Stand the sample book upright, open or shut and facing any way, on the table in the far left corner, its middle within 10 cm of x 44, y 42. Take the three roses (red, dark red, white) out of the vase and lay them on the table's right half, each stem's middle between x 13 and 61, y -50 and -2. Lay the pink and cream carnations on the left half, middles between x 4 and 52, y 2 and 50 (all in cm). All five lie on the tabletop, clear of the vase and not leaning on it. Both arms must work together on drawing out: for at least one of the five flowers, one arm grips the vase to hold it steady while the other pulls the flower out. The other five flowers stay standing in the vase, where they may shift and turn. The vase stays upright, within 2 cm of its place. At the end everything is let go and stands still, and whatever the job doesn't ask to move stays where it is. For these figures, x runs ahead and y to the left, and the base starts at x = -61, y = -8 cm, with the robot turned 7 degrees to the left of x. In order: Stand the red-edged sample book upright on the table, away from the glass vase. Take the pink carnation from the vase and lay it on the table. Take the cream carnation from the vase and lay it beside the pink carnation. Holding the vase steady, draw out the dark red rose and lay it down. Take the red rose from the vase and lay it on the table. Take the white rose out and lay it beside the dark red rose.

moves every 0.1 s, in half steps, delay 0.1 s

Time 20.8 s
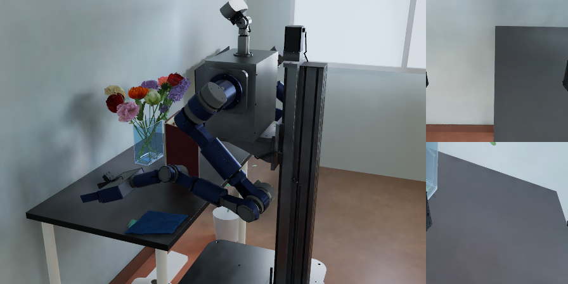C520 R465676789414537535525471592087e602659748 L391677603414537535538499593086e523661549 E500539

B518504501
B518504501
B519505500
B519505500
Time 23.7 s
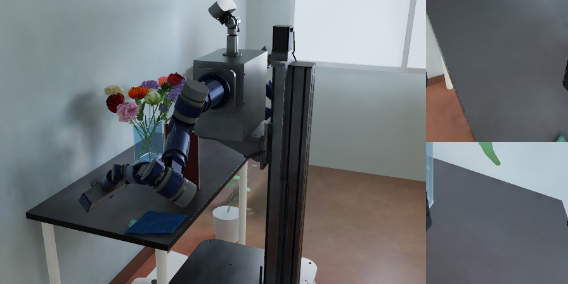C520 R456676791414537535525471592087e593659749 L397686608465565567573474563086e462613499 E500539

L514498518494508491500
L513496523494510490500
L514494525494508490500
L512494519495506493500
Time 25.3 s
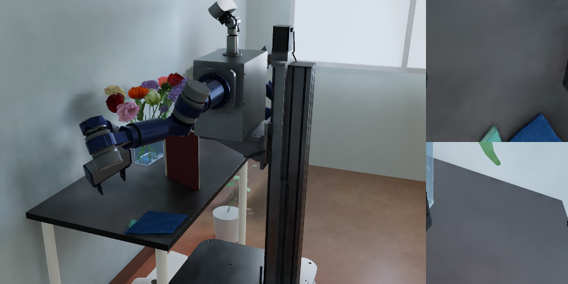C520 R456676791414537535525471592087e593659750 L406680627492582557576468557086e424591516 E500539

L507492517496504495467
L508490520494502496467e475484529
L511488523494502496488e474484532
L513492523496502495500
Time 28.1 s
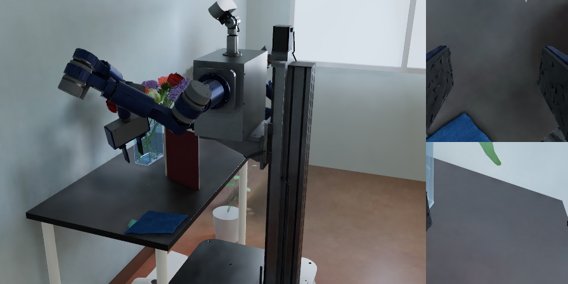C520 R456676791414537535525471592087e593659750 L422664656505593537576472559053e407559565 E500539

L513490516
L514490518496500500500
L514488520
L514488520496498501500
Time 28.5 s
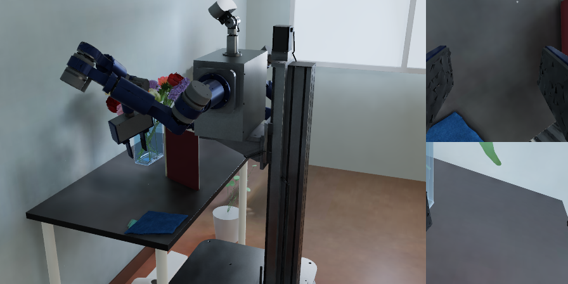C520 R456676791414537535525471592087e593659750 L426661661505594534576474560053e409556573 E500539

L514490518
L514490520496500501500
L514488520496500500500
L516488519496498500500
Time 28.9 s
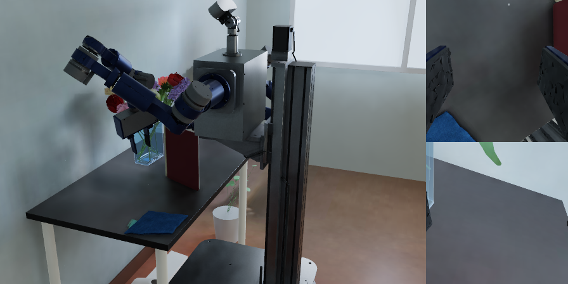C520 R456676791414537535525471592087e593659750 L429659665504595532575476562053e411553579 E500539

L513490516
L513490516496500501500
L514488518494500502500
L516488519496498501500
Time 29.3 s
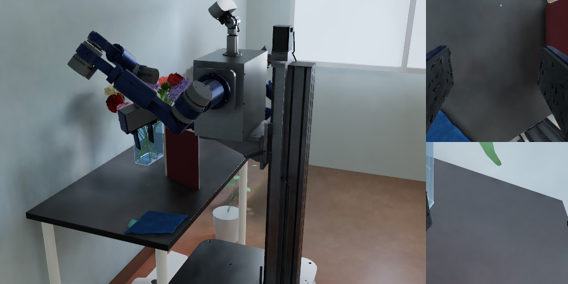C520 R456676790414537535525471592087e593659750 L431657669503596529575479563053e413550585 E500539

L516490519497498503500
L516490518
L516488518496498501500
L516488518
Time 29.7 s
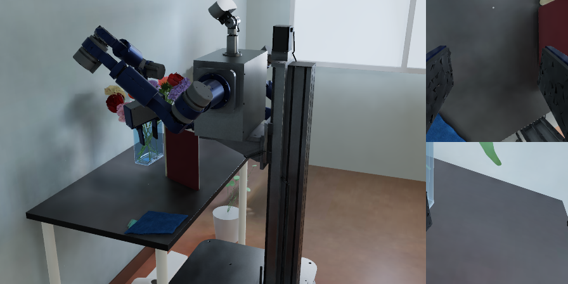C520 R456676790414537535525471592087e593659750 L435654673501596527574481564053e416548591 E500539

L515490516496500501500
L514490518496498501500
L514490520496498501500
L516490518
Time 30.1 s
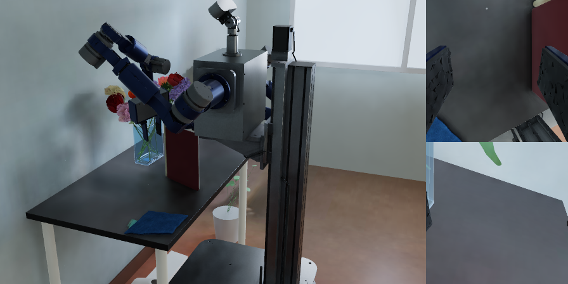C520 R456676790414537535525471592087e593659750 L438651677500597524574484566053e419546597 E500539

L516490518497498503500
L516488519
L516488519496498501500
L516490518494498502500
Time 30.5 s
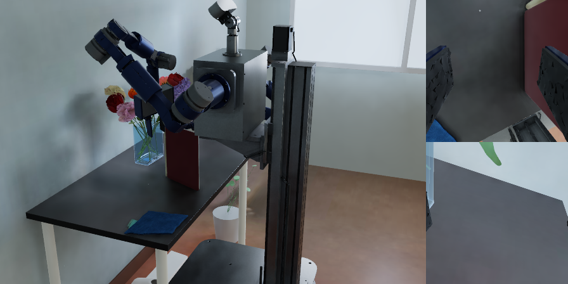C520 R456676790414537535525471592087e593659750 L441649681498598522573487567053e423544603 E500539

L515492516
L516492518496498501500
L514490520
L516490519497500503500
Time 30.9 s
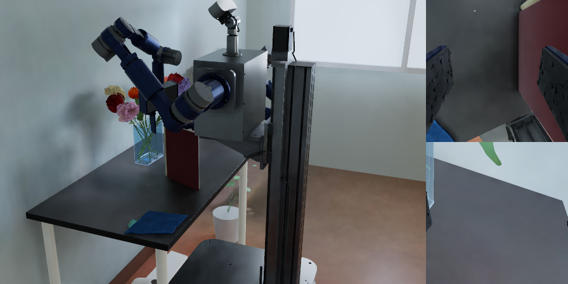C520 R456676790414537535525471592087e593659750 L444647685496598520572489568053e426544608 E500539

L516490518497498503500
L516490518496498501500e514506525
L516490519496498501500e513508527
L516492519496498501500
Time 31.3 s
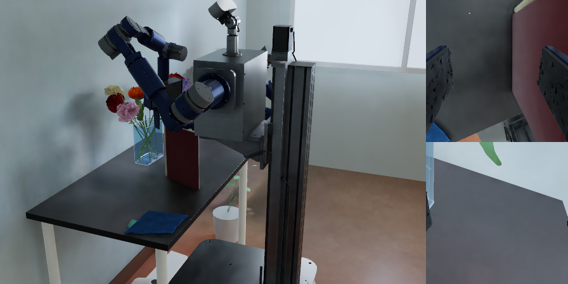C520 R456676790414537535525471592087e593659750 L447644689494598517571492570053e430544613 E500539

L512494515
L512494515496500501500
L513494516
L515496516497498503500
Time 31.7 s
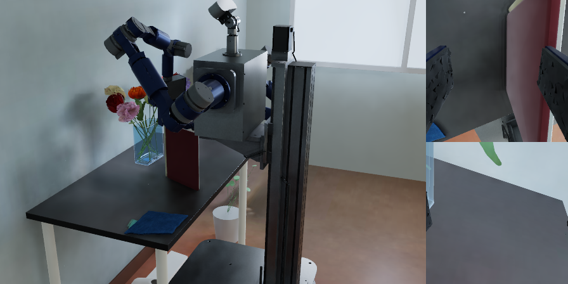C520 R456676790414537535525471592087e593659750 L450643693493599515571495570053e434545618 E500539

L512496515
L511496513
L509496512498498501500
L508496510
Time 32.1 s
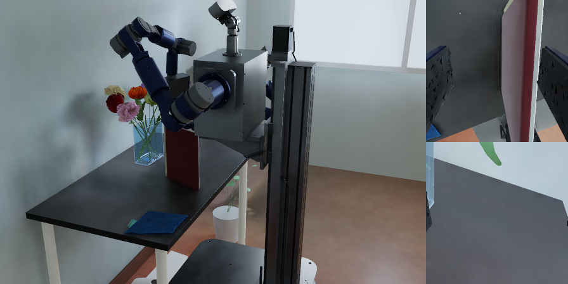C520 R456676790414537535525471592087e593659750 L453642696492599513570496571053e437545622 E500539

L508496510498500501500
L507498508
L507498506498500501500
L504498505
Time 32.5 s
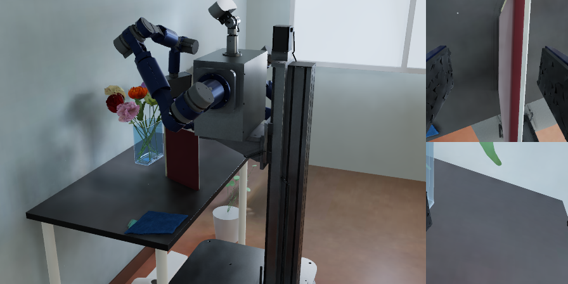C520 R456676790414537535525471592087e593659750 L454641697491599512570497571053e439546624 E500539

L504502505
L505502507498498501500
L505502507
L505504507
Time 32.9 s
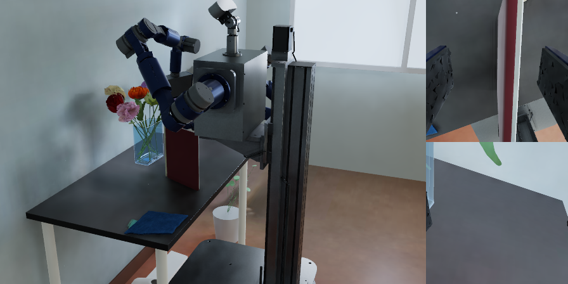C520 R456676790414537535525471592087e593659750 L455641699491599511570498572053e440546626 E500539

L505504507
L505504507498500501500
L503502507
L505502507
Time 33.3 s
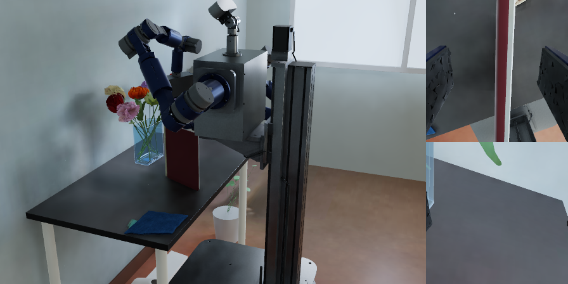C520 R456676790414537535525471592087e593659750 L456642701490599511569499572053e442547628 E500539

L504504505498500501500
L504504505
L503502503
hold
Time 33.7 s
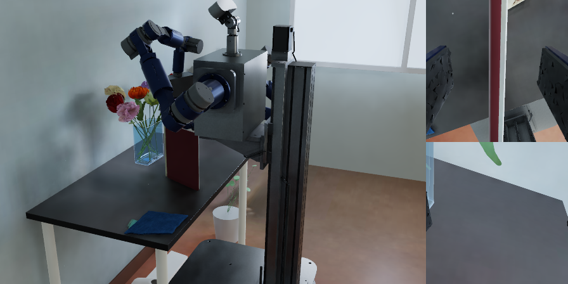C520 R456676790414537535525471592087e593659750 L456642701490599510569500572053e443548629 E500539

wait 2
L498510501
L499522503
L499526503
L499526503
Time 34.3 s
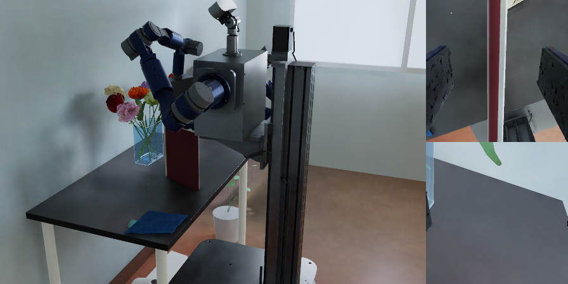C520 R456676790414537535525471592087e593659750 L456645702490599510569500572053e443550630 E500539

L499526503
L499522503
L498514501
L498514501
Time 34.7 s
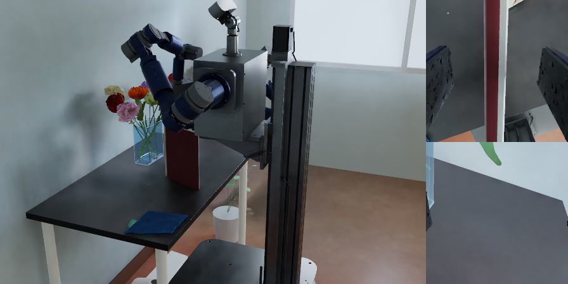C520 R456676790414537535525471592087e593659750 L456650702490599510569500572053e443551631 E500539

L498516501
L498516501
L499514503
L499512503
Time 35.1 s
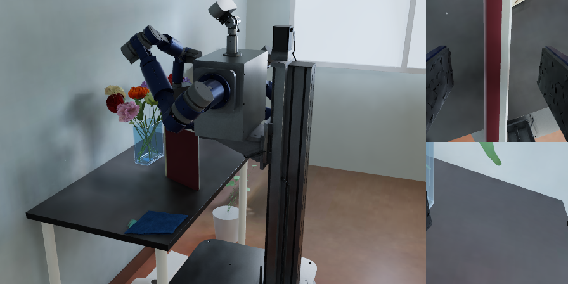C520 R456676790414537535525471592087e593659750 L456653702490599510569500572053e442553632 E500539

L498512501
L498510501
L500510500
L500510500
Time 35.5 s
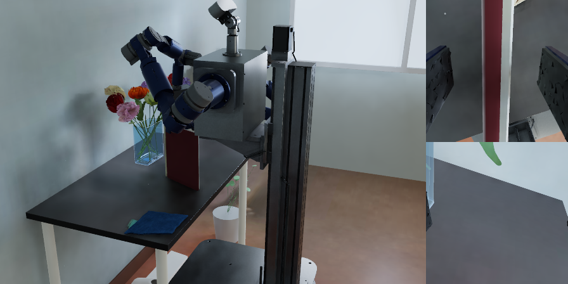C520 R456676790414537535525471592087e593659750 L455655703490599510569500572053e442554633 E500539

L500506500
L498506501
L499508503
L501508502
